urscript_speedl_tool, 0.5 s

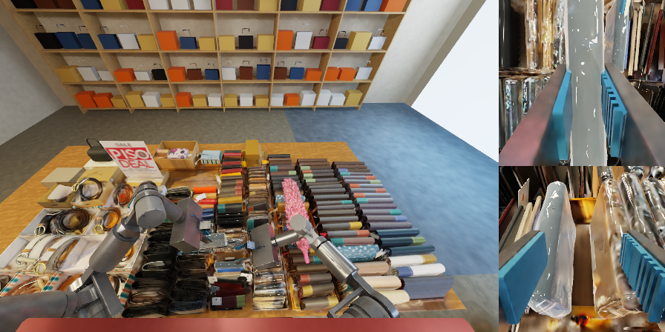R -41 748 239, -83 56 -8, -7 4 100, 48. L -149 625 257, 33 94 4, 13 -1 -99, 16. Base. Camera 841, 0 70 71, 100 -1 0

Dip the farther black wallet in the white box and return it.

speedl(in_tool([0.001, 0.000, 0.001, 0.00, 0.00, 0.00]), a=5) # right
rq_move(89) # right
speedl(in_tool([0.081, 0.063, 0.107, -0.02, 0.00, 0.01]), a=5) # left
rq_move(226) # left
set_base([0.000, 0.000, 0.000])
